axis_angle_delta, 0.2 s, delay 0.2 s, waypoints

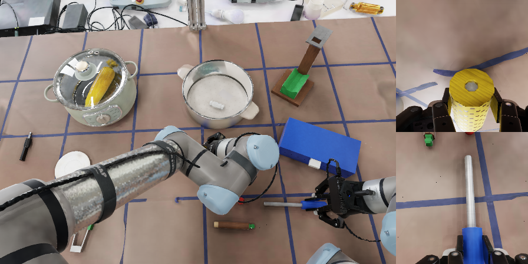R 279 -310 21, 4 50 -86, 100 -7 0, 24. L 446 14 28, 29 49 -82, -87 49 -1, 46. Camera 174 -15 800, 41 3 -91, -2 -100 -5

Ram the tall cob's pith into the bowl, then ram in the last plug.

right position: -0.1 0.0 0.2; rotation: -0.21 -0.37 0.90 0.5; gripper: 0.0
left position: 0.0 0.1 -0.3; rotation: 0.51 0.81 0.28 0.4; gripper: 0.6
